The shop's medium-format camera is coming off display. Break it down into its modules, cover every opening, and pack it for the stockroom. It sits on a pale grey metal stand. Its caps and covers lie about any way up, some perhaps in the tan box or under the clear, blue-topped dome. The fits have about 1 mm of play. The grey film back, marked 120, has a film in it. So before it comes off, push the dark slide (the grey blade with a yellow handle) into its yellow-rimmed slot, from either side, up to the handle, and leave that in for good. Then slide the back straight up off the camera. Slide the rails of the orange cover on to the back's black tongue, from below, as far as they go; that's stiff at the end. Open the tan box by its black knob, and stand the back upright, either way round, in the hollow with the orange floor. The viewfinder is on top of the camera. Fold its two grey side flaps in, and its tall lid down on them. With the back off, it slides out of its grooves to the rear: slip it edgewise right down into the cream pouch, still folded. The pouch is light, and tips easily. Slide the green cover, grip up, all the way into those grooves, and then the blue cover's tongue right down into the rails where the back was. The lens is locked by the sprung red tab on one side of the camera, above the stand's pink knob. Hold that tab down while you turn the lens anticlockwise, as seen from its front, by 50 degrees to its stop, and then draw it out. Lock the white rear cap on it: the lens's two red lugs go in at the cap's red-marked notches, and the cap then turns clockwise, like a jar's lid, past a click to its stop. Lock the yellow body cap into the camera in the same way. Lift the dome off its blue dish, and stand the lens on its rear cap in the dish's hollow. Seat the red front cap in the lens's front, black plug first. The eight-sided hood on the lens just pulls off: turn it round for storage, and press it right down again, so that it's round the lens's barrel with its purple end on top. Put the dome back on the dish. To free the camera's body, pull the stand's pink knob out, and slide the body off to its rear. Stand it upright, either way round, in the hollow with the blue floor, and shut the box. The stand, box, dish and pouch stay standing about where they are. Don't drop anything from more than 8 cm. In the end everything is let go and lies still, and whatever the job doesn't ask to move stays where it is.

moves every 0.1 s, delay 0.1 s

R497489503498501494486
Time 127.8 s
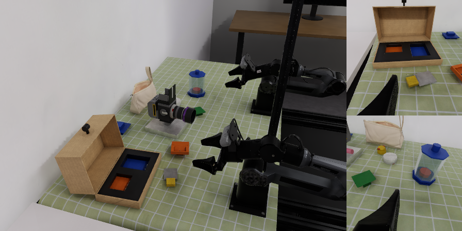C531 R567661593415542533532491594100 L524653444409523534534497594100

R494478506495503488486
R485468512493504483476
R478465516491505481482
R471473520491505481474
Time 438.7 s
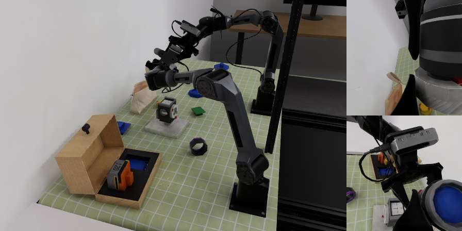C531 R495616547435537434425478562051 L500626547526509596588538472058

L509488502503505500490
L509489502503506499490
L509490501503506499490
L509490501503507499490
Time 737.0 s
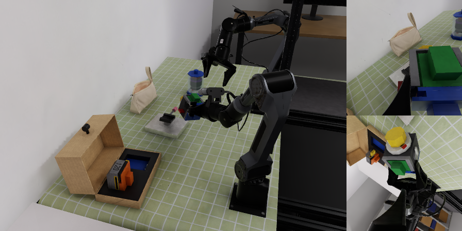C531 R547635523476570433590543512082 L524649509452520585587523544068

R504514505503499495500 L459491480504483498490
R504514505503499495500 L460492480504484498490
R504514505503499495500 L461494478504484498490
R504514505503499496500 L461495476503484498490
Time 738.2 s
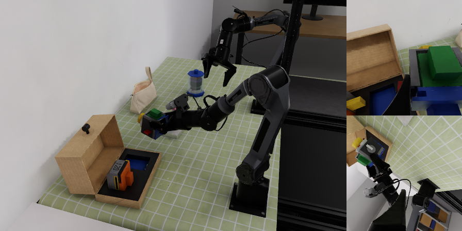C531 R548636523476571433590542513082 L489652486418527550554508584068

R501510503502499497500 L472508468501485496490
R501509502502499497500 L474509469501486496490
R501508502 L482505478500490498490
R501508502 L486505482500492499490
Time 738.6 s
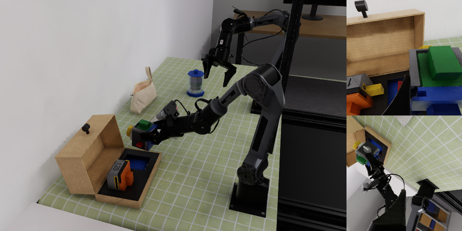C531 R548636524477571433590541513082 L480656476413533537540504591068

R501508502 L488504484500493499490
R501508502 L488505485500494499490
R501508502 L489503486500494499490
R501507502 L491502489500495500490
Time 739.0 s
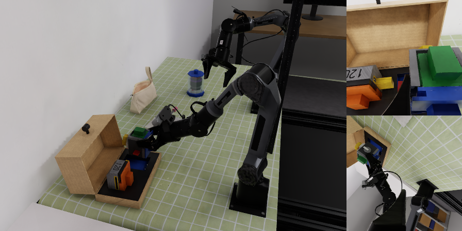C531 R548636524477571434590541513082 L477660471412537530533502594068

R501506502 L492500491499496500490
R501506501 L493500492499497501490
R500505501 L493499492499497501490
R500504501 L493499493499497501490
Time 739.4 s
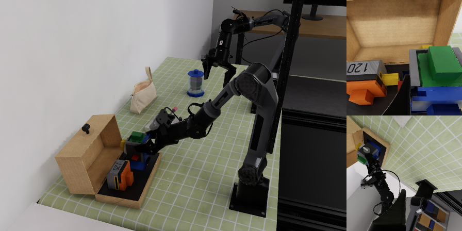C531 R548637524478572434591540514082 L475662468412540526529501596068

R500504501 L493498493499497501490
R501503501 L495497495
R501503501 L496496497
R501503501 L497495498
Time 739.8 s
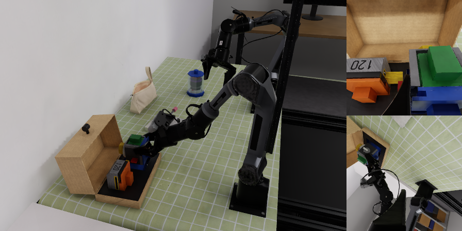C531 R548637524478572434591540514082 L474663467412541524526501597068

R500503501 L497494499499500503490
R500503501 L497494499499500503490
R500503501 L497494499499500503490
R500503501 L497494499499500503490
R500503501 L497494499499500503490
R500503501 L497494499499500503490
R500503501 L497494499499500503490
R500503501 L497494499
R500502501 L497494499
L498496499
L499497499
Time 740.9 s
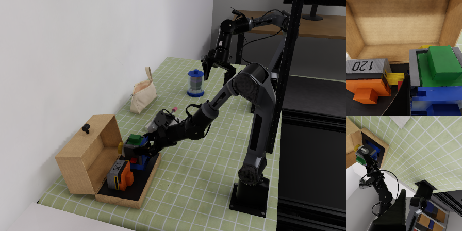C531 R548638524479572434591539514082 L474663467411540523526501597068

L499498500
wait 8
L501502500
L501505499499500499490
L502507499
L502511499
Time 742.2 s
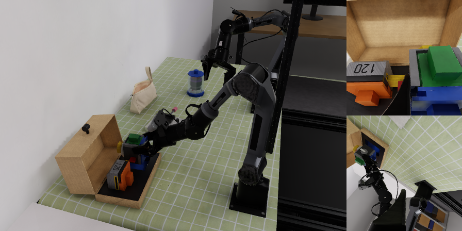C531 R548638524479573434591539514082 L473662466411539523525502597068

L502512500
L502511500
L503509499
L503506499
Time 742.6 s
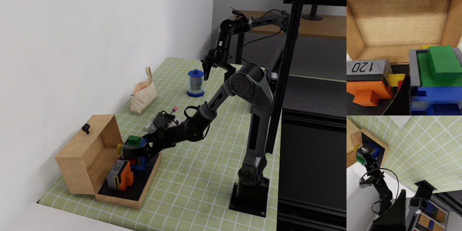C531 R548638524479573434591539514082 L473664466411539522526503597068

L504505499
L504505499
L503505499
L503505499
L503505499
L503505499
L503505499
L503505499
L503505499
L503504499
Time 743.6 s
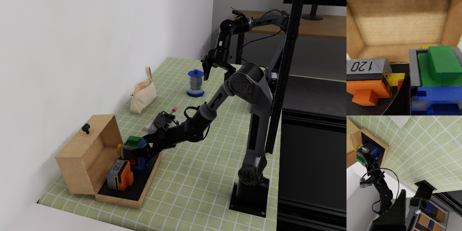C531 R548638524479573434591539514082 L473665466411539523526503597068

L503504499
L503504500
L502503500
L502503500
L502503499
L502503499
L502503500
L502503500
L502503500
L502503499
L502503500
L502503500
L502503500
L502503500
L502503500
L502504499
L503506499
L503507500
L504508500
L503508500
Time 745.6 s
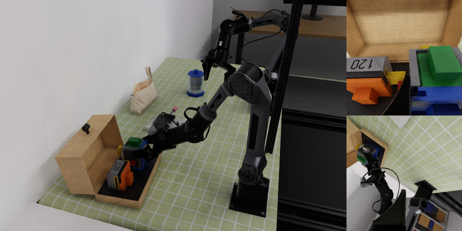C531 R548638524479573434591539514082 L473666466411540522525503597068

L503508500
L503508500
L503507500
L502508500
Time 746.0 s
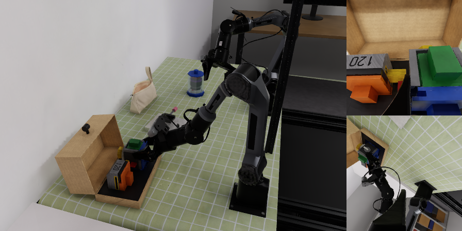C531 R548638524479573434591539514082 L473667466411540522525503597068

L502509500
L502509500
L503510500
L503511500
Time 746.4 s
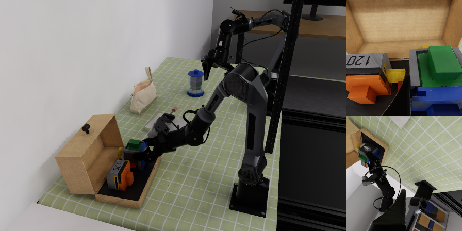C531 R548638524479573434591539514082 L473668466411539522525503597068

L500500500500500500490
L500500500
hold
hold
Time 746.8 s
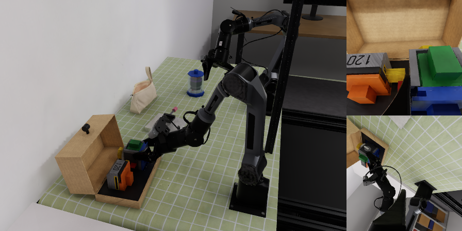C531 R548638524479573434591539514082 L473668466410538523525503597068

L500497501
L500492501499500498490
L499488501499500497490
L499485500500500497490
L500489500
L501495499
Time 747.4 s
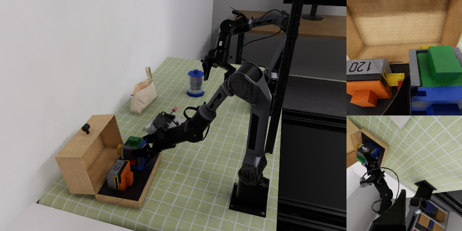C531 R548638524479573434591539514082 L473665467411540523527504596068

hold
hold
hold
hold
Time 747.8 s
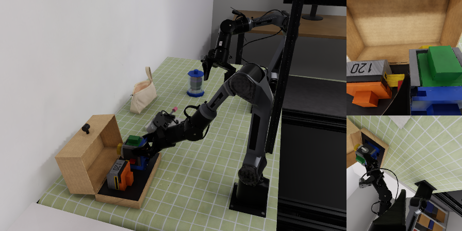C531 R548638524479573434591539514082 L473664467411540523527504596068

hold
hold
hold
hold
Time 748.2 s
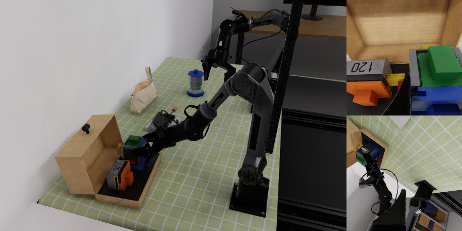C531 R548638524479573434591539514082 L473664466412541523526503596068

L501502500
L501505500
L502507500
L503510499500499499490
L503509499
L503507500
L502505500
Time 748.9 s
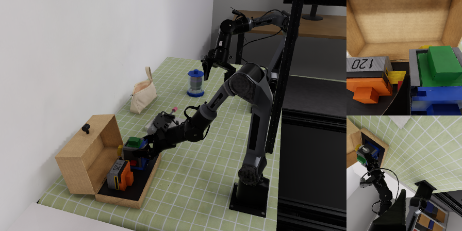C531 R548638524479573434591539514082 L473665466412541522525502597068

L502504500
L502504501
L502504501
L502504501
L502504501
L502504501
L501504500
L501503500
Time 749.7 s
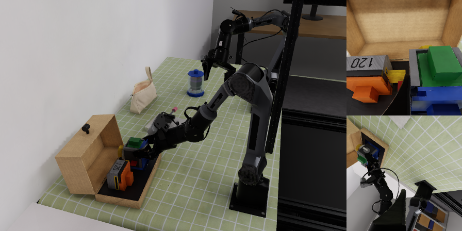C531 R548638524479573434591539514082 L474666466412541522525503597068

hold
hold
hold
L500502501
L501503502
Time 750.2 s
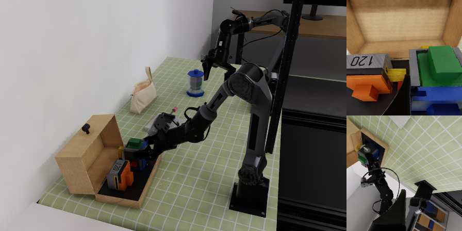C531 R548638524479573434591539514082 L474666466412541522525502597068

L501504502
L501505501
L500505500
L500505500
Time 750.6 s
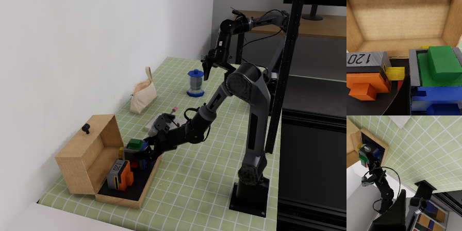C531 R548638524479573434591539514082 L474668466412541521525502597068

L500506501
L500507501
L500506501
L500505501
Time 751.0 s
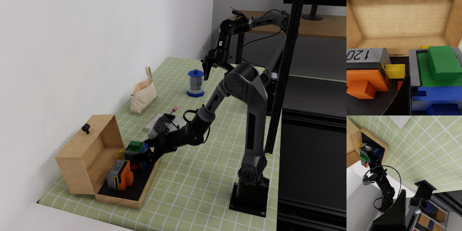C531 R548638524479573434591539514082 L474670466412542521524502597068

L500505501
L501506501
L501508500
L502507500
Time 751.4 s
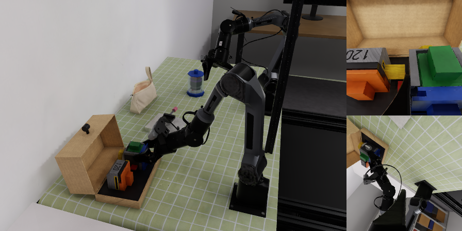C531 R548638524479573434591539514082 L473670466411540521524502597068

L502507500
L500500500500500500490
hold
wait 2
L500501500500500500514
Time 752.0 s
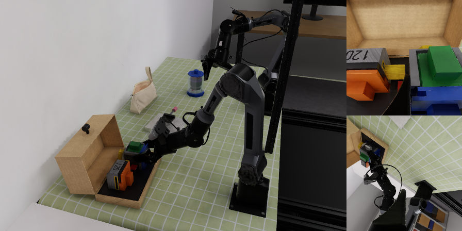C531 R548638524479573434591539514082 L473670466411539521524502597068

L500501500500500500514
L500501500500500500512
L503505500
L504508500499501496500
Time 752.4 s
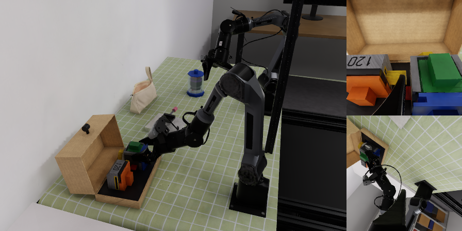C531 R548638524479573434591539514082 L472668466409535521523502597080

L504509500499501496500
L504508500499501496500
L516504498499501496500
L528499495499501496500
L531487496501502497495
L526478497504502498495
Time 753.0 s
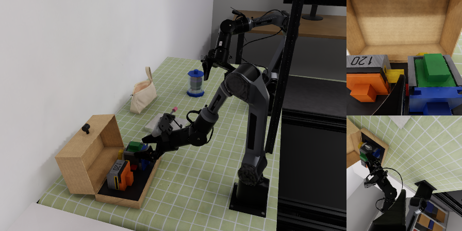C531 R548638524479573434591539514082 L475666466409534523524501597080

L504471511506505496488
L486469524508508494491
L468469530505510490488
L459470529502511488492
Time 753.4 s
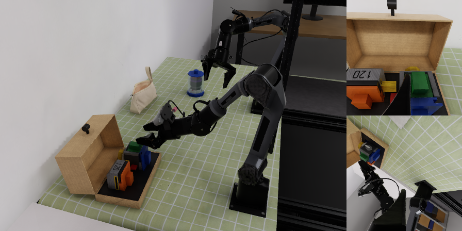C531 R548638524479573434591539514082 L475651470409530530529492595066

L460479517497509486487
L464491505494507484491
L467497498492505483495
L479504496494503486500
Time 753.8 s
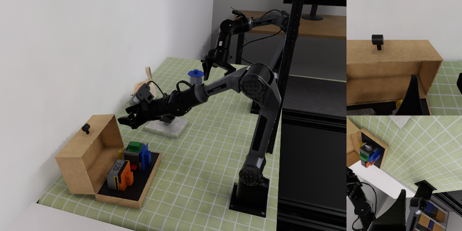C531 R548638524479573434591539514082 L462639477414535538536489593052

L480506489492500486493
L477506481490498486493
L473504475488497485500
L481507477490497487500
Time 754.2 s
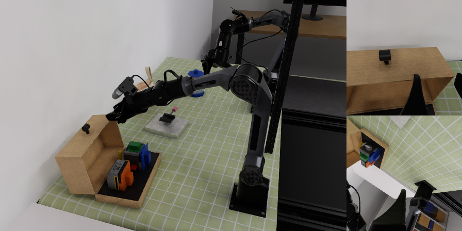C531 R548638524479573434591539514082 L451635474419547535535491593045

L486511478492496488500
L490513479493496488500
L491513479493496489500
L493513480494496490500
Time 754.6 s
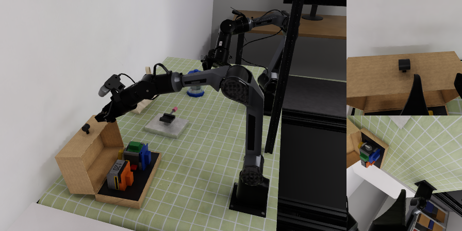C531 R548638524479573434591539514082 L444634469422555529532496595045

L495513483494496491500
L496513485495497492500
L497513486495497492500
L498512486496498492500
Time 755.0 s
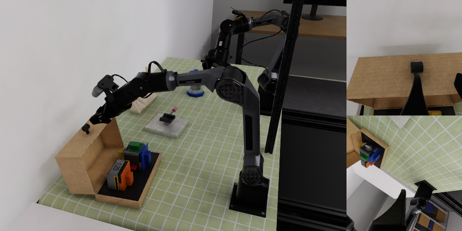C531 R548638524479573434591539514082 L441634465423559524528499596045

L498512487496497492500
L499512487496498492500
L501512490496498493500
L502513492497499494500
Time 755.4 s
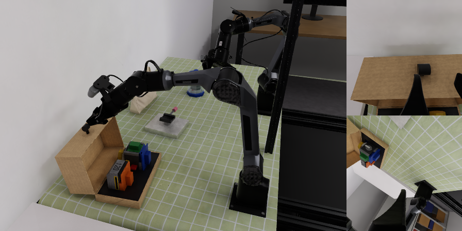C531 R548638524479573434591539514082 L439634463424561521527499596045

L503513493498499494500
L503512494498499495500
L504512494498499495500
L504512494498499495500
L504511495498499495500
L504512495498499495500
L504512495498499495500
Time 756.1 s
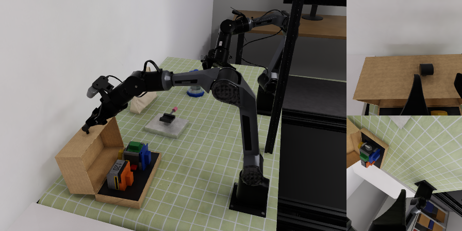C531 R548638524479573434591539514082 L439634462424562520526500597045

L504512495498500495500
L504512495498500495500
L504512495498500495500
L504511495498499495500
L504511495498500495500
L504512495498500495500
L504512495498500495500
L504512495498499495500
L504512495498499495500
L504511495498500495500
L504512495498500495500
L504512496498500495500
L504511495498499495500
L504512495498499495500
L504512495498500495500
L504511496498500495500
L497517497498500495500
L492521497498500495500
L489523498498500495500
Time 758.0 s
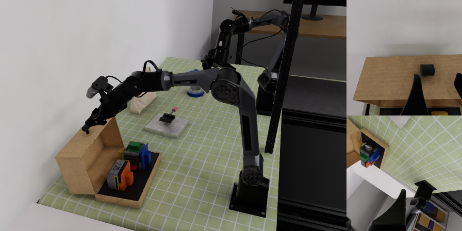C531 R548638524479573434591539514082 L438635462424562520526500597045

L492519497499500496500
L493516497499499497500
L494514497499499497500
L494514497499500497500
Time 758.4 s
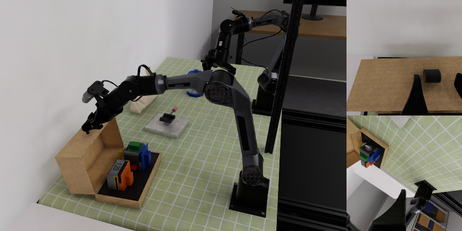C531 R548638524479573434591539514082 L434639463425563520526500597045

L495514497499500497500
L495514497498500497500
L495514497499499497500
L496513497499499496500
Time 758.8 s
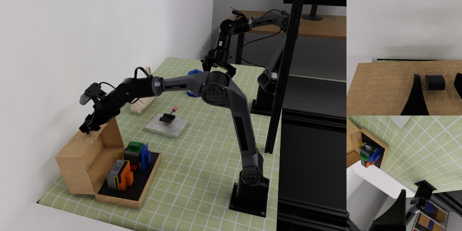C531 R548638524479573434591539514082 L432640463425563520526500597045

L499512497499500496500
L501510496499500496500
L502510496498500496500
L502510496498499496500
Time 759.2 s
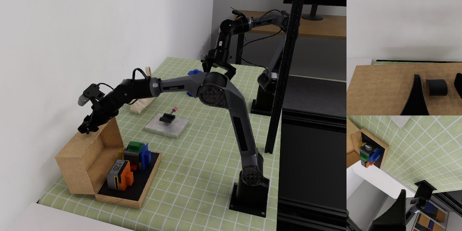C531 R548638524479573434591539514082 L431641464425563520526500597045

L503510496499499496500
L503510496498500496500
L503510495498500496500
L503510496498500496500
L503510496498500496500
L503510496498500496500
L503510496498500496500
L503510496498500496500
L503510496498500496500
L503510496498500496500
L503510496498500496500
L503509496498500496500
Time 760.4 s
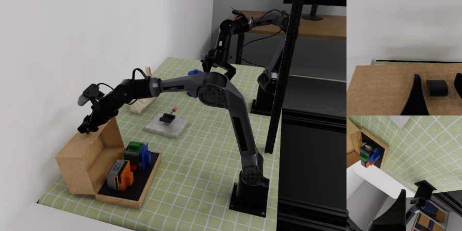C531 R548638524479573434591539514082 L431641464425563520526500597045

L503507496499500497500
L502505497
L501503498
L502503499
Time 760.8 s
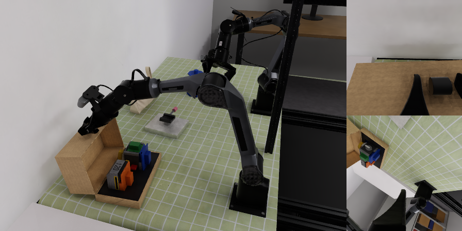C531 R548638524479573434591539514082 L431643463426564519526501597045

L502503499
L502503499
L502503499
L502503499
L502503499
L501503499500500499460
L501502500500500499460
L501501500500500499469
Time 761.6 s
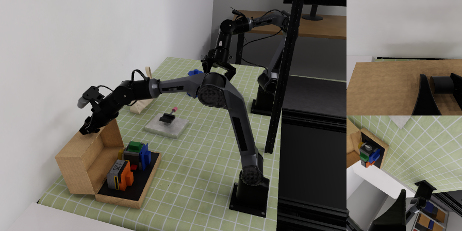C531 R548638524479573435591539514082 L431643463426565519526501597025

L501501499500499499481
L501501499500499499481
L501501500500500499481
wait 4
L510499498500500498490
L519496496499500497490
L529494493499500495490
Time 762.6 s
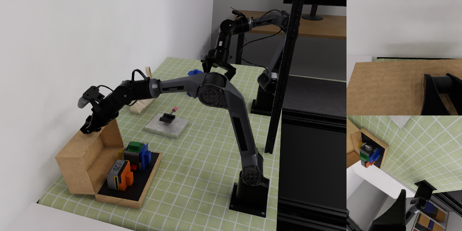C531 R548638524479573435591539514082 L432643462426565519526500597020

L534494492499500494490
L540497491498500494490
L543499490498500493490
L539501491498499494490
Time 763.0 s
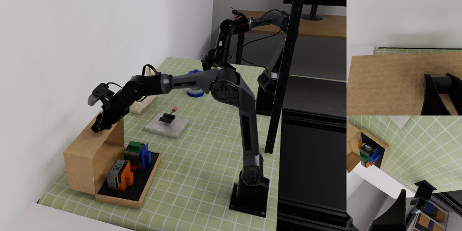C531 R548638524479573435591539514082 L443640460430568519526500597020

L539506491498500493490
L541509490498500493490
L538510492498500494490
L538514491498500494490
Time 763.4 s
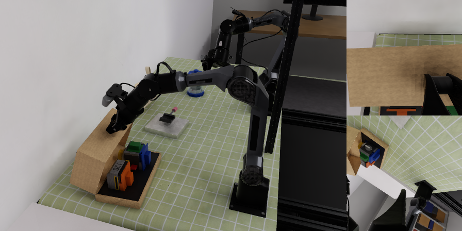C531 R548638524479573435591539514082 L455640457434573518526500597020

L539518491498500493490
L535518492498500494490
L535522492498500494490
L536526492498500493490
